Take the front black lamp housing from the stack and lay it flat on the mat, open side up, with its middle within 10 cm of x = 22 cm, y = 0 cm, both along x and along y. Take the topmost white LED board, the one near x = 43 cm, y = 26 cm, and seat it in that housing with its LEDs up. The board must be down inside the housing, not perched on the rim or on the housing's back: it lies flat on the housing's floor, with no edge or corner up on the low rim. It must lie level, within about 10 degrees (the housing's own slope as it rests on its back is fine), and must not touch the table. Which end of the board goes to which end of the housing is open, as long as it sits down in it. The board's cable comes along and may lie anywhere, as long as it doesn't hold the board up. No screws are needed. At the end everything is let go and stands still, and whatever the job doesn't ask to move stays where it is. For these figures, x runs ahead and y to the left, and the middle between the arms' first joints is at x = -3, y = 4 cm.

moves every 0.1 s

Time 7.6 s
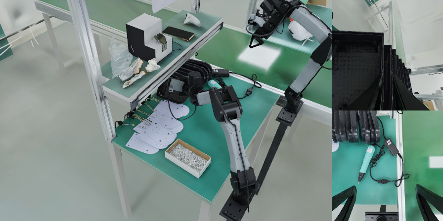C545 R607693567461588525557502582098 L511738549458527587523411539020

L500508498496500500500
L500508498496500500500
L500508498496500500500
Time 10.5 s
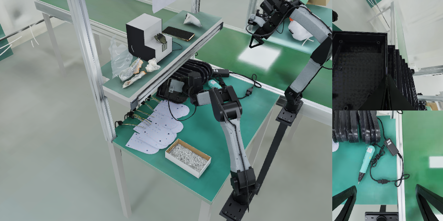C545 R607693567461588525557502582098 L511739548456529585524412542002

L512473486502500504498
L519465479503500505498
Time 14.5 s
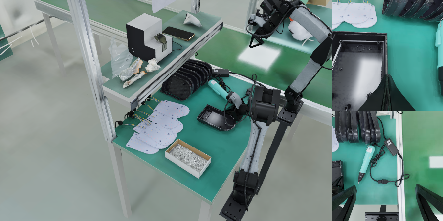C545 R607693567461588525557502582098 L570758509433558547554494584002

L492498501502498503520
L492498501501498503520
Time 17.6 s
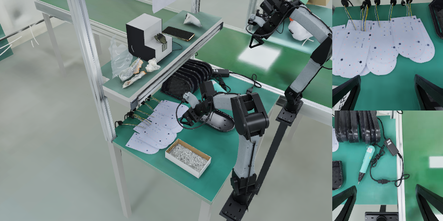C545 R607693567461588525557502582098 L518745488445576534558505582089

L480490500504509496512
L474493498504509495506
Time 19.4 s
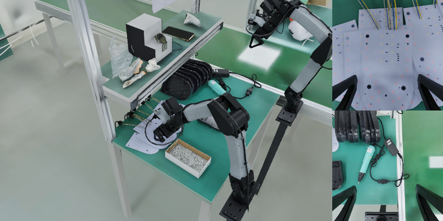C545 R607693567461588525557502582098 L490760475459586531566504575097

L491492513506504500500
L493491514507504500500
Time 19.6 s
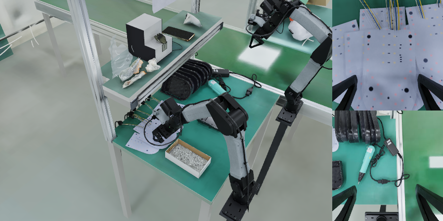C545 R607693567461588525557502582098 L489761475459586531566505575097

L496490515507504500500
L497488516507504501500
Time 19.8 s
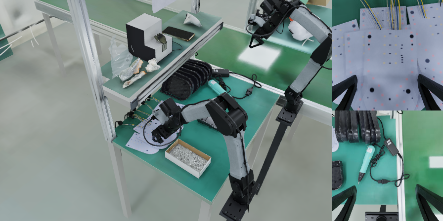C545 R607693567461588525557502582098 L489761475459586531566504575097

L498488516507504501500
L498488516507503501500
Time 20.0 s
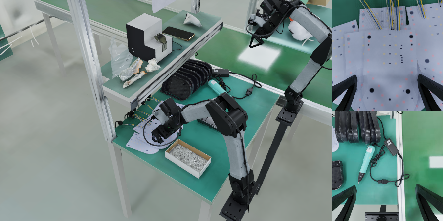C545 R607693567461588525557502582098 L489761475459586532567504574097

L498488515507503500500
L498489513506502500500
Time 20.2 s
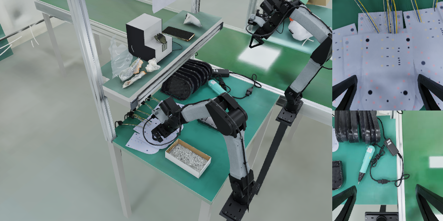C545 R607693567461588525557502582098 L488760477460585534568502574097

L498492510505502500500
L500496505
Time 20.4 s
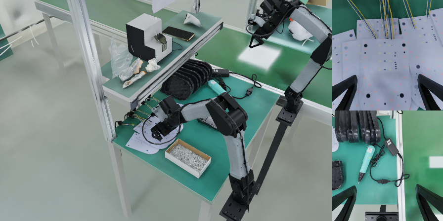C545 R607693567461588525557502582098 L488758479460584537568500573097

L501498501
L500499499
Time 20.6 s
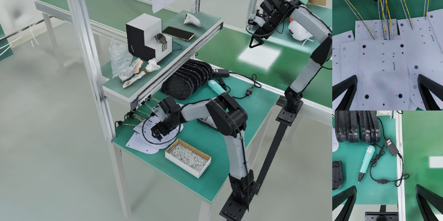C545 R607693567461588525557502582098 L488758479460584538569499573097

L500500499
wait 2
L498503496499499501500
L496507494
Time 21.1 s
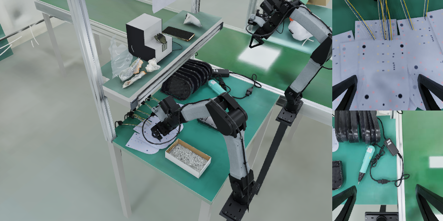C545 R607693567461588525557502582098 L488758479460583538569499573097

L496509493499498501500
L498511493
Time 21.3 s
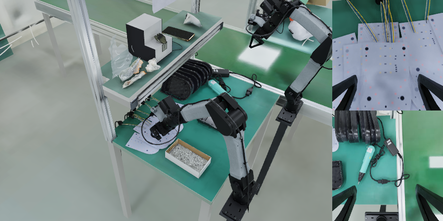C545 R607693567461588525557502582098 L487758479459583539568499573097

L501515493
L502517494
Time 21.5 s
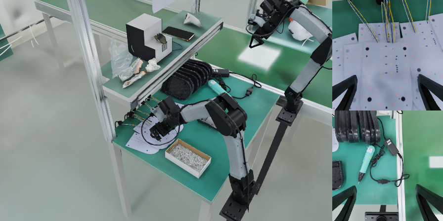C545 R607693567461588525557502582098 L487758479459582539568499573097

L502519494497500499500
L502520494497500499500
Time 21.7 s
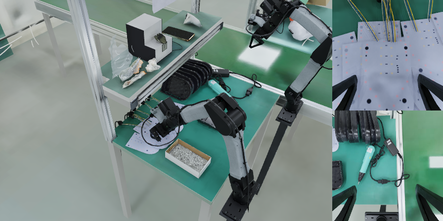C545 R607693567461588525557502582098 L486760479459582539568499573097

L503517495
L503513495
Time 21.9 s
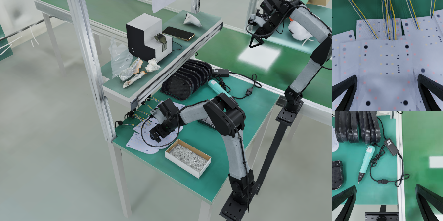C545 R607693567461588525557502582098 L486761479459582539568499573097

L503510495
L503510495
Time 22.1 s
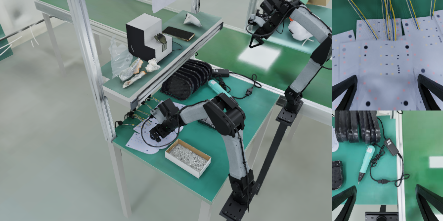C545 R607693567461588525557502582098 L486761479459582539568499573097

L503510495
L503510494
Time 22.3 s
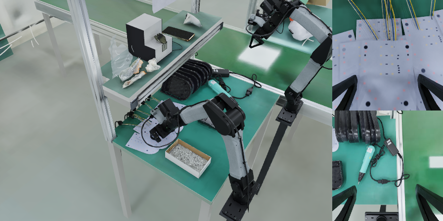C545 R607693567461588525557502582098 L487761478459582539568499573097

L503510495
L502507496
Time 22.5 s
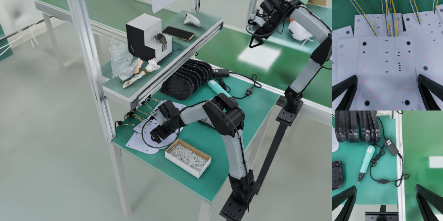C545 R607693567461588525557502582098 L487763478460583538568500573097

L501503498
L501502498
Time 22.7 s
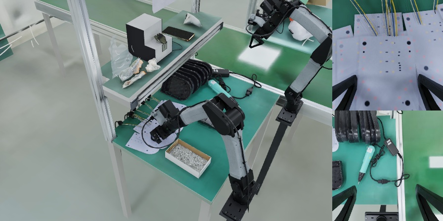C545 R607693567461588525557502582098 L487763478459583538568500573097

L501502498
L501502498
L501502498
L501502498
L501501499
L501502499
L501502499
L501502499
L501501499
L501501499
L501501499
hold
L501501499
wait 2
L501501499499500500481
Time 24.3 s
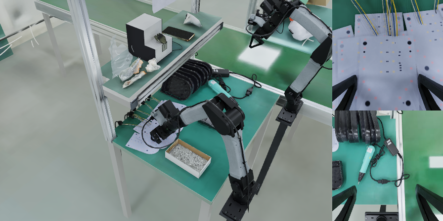C545 R607693567461588525557502582098 L487763478459583538568500573097

L501501499499500500481
L501501500500500499488
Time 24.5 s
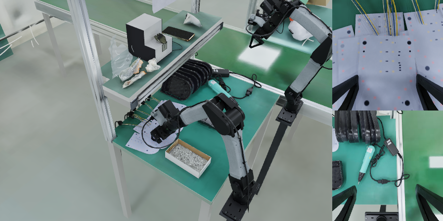C545 R607693567461588525557502582098 L487763477459583537568501573091

L502501500500500499488
L501501500500500499488
L500493501501500501490
L498485502503500504490
L496476504504500506490
L495467505506500508490
L498451507506500509490
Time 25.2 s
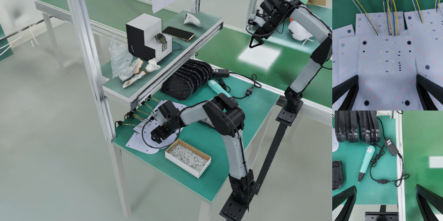C545 R607693567461588525557502582098 L487763477459583537568501573091

L500435510507500510490
L511424517509499511490
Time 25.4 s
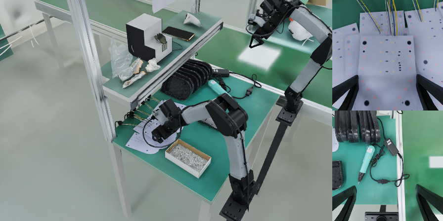C545 R607693567461588525557502582098 L489759475459584535568503574091

L508431520510499511490
L516430524511498511490
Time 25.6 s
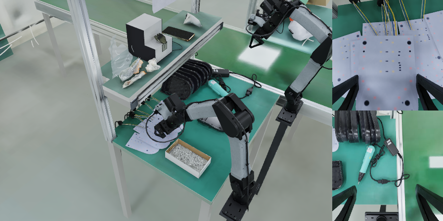C545 R607693567461588525557502582098 L492752477456582536567504574091

L525446522510497508490
L534455522509496507490
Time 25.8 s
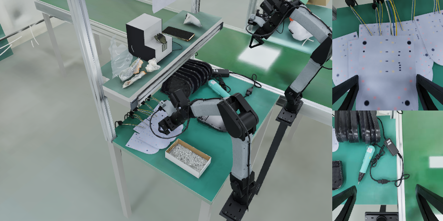C545 R607693567461588525557502582098 L497749479455582536568504573091

L536462522510495507490
L523469514509495506490
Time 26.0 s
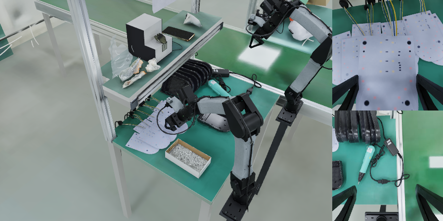C545 R607693567461588525557502582098 L504747482455581536568505573091

L522472512509493506490
L525471514510493506490
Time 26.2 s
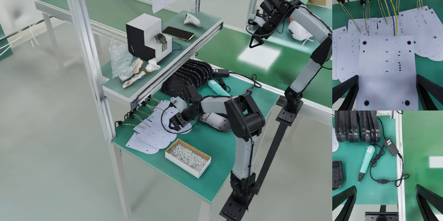C545 R607693567461588525557502582098 L507748482455582535567505574091

L532470516510493507490
L526469517511495506490
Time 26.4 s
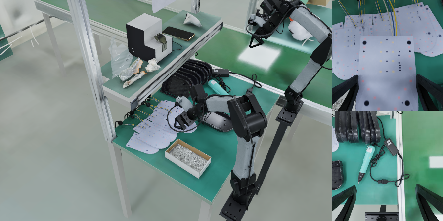C545 R607693567461588525557502582098 L515748484453582534566506575091

L525470515511494506490
L526471514511492505490
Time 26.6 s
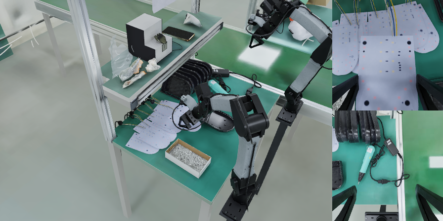C545 R607693567461588525557502582098 L519748485452581533564507576091

L533472515510492505490
L526472515511494505490
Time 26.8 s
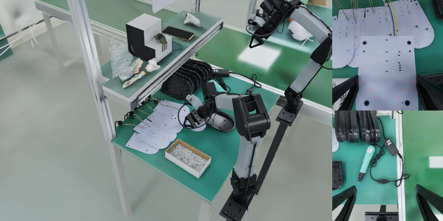C545 R607693567461588525557502582098 L526748486451581532563508577091

L525471516511493504490
L526471517512492504490
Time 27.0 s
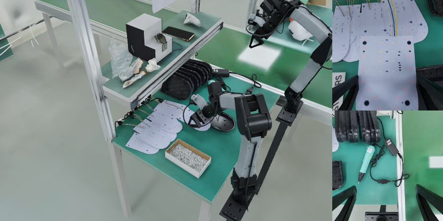C545 R607693567461588525557502582098 L530748486450581531562508578091

L533471519511492505490
L526472520511494504490
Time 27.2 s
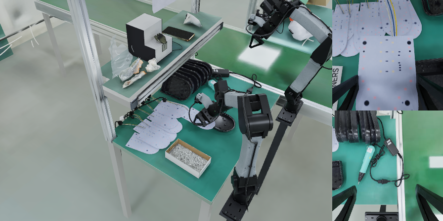C545 R607693567461588525557502582098 L537746488449580532561507579091

L526476519511493503490
L527481517509492503490
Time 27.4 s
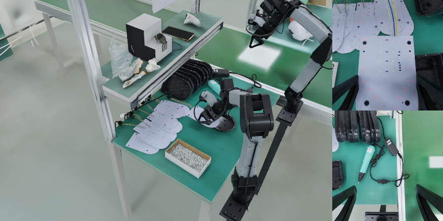C545 R607693567461588525557502582098 L541745489449580532559506580091

L534483518508492503490
L528483518509494503490
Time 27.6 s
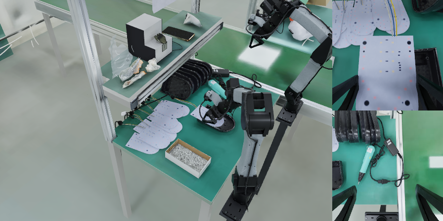C545 R607693567461588525557502582098 L548746491448580531559507581091

L527484516509493503490
L526485515509492503490
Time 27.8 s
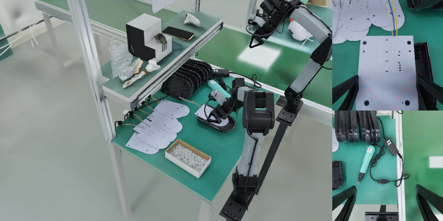C545 R607693567461588525557502582098 L552746492447579530557507582091

L529486517508492503490
L523485515509494502490
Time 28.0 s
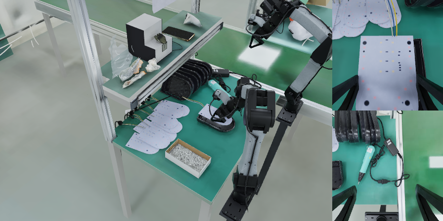C545 R607693567461588525557502582098 L558746493446579530556507583091

L514492512508495502490
L507496509508495502490
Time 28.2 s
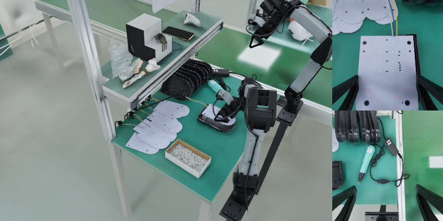C545 R607693567461588525557502582098 L560747493446579529555506583091

L506500511508496503490
L507500512508497503490
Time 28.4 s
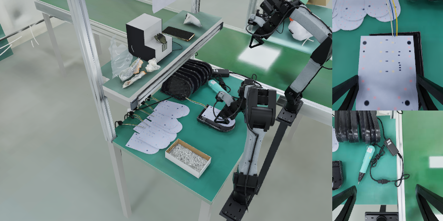C545 R607693567461588525557502582098 L560750493445579527553507585091

L506495512509498502490
L504494512509499502490
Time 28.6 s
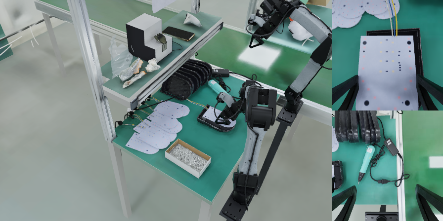C545 R607693567461588525557502582098 L562751494445579528553507585091

L502494512509499502490
L503496511508499502490
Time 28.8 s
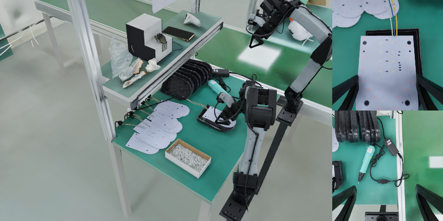C545 R607693567461588525557502582098 L562751494445579528553506585091

L503498510507499502490
L504498510507499503490
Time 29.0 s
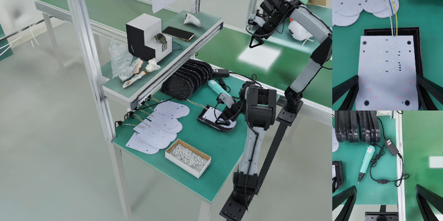C545 R607693567461588525557502582098 L562753494445579528552506585091

L504497510507499503490
L503494510507499503490
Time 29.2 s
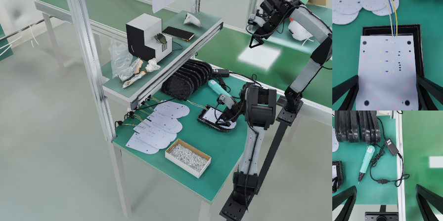C545 R607693567461588525557502582098 L562754494445579528552507585091

L502492509508499502490
L501490509508499502490
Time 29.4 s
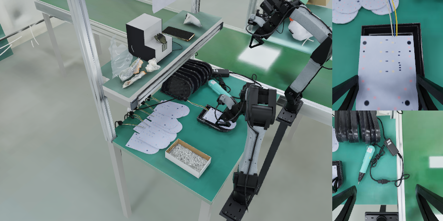C545 R607693567461588525557502582098 L563755494445579528552506585091

L501489509507499502490
L501488510507499502490
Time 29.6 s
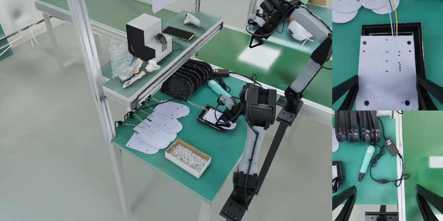C545 R607693567461588525557502582098 L562755494445579528552506585091

L501487510507500502490
L501488509507500502490
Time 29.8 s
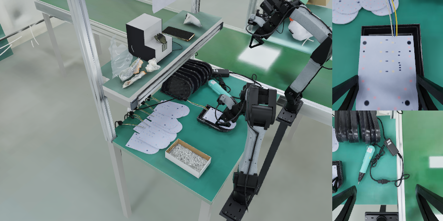C545 R607693567461588525557502582098 L563755495444578529552505585091

L501489508506500501490
L501491505504500501490
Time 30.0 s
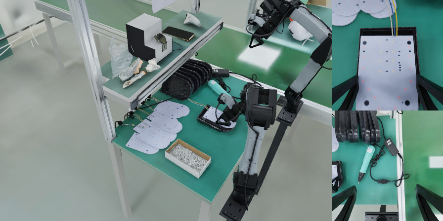C545 R607693567461588525557502582098 L563754496444576531552504585091

L500492503
L500493502
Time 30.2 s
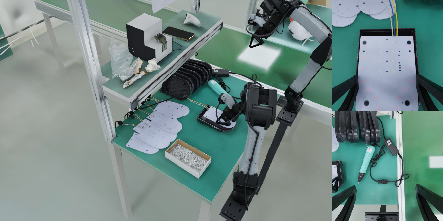C545 R607693567461588525557502582098 L563754496443576531552504585091

L500494502
L500494502
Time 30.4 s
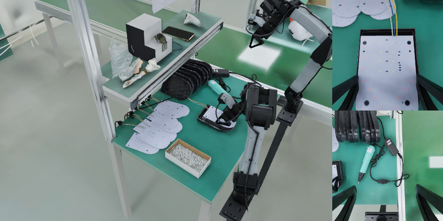C545 R607693567461588525557502582098 L563754496443576532552504585091

L500495501
L500496501
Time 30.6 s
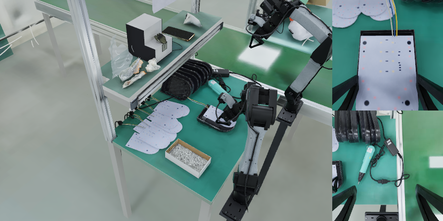C545 R607693567461588525557502582098 L563753496443576532552503585091

L500497501
hold
